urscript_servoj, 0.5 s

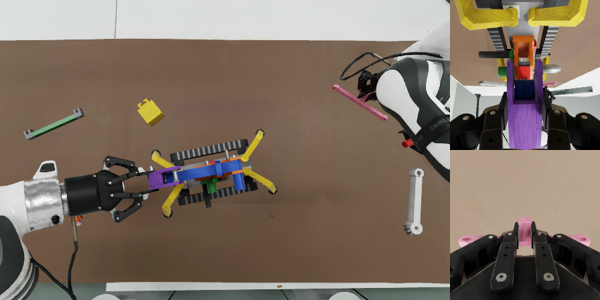R joints 0 34 -4 -85 3 119 31, 706 -434 64, 0 0 -100, -56 -83 0, 18. L joints -9 -20 -7 -145 -70 127 -68, 452 167 215, 17 -78 -60, 98 20 2, 38. Camera 462 0 748, 11 0 -99, 0 -100 0
servoj([0.0030, 0.5945, -0.0770, -1.4829, 0.0534, 2.0719, 0.5346]) # right
rq_move(201) # right
servoj([-0.1542, -0.3522, -0.1239, -2.5282, -1.2302, 2.2094, -1.1790]) # left
rq_move(146) # left

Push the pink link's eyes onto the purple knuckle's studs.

rq_move(254) # right
servoj([-0.1629, -0.2378, 0.0176, -2.5916, -1.5430, 1.9787, -0.8124]) # left
rq_move(254) # left
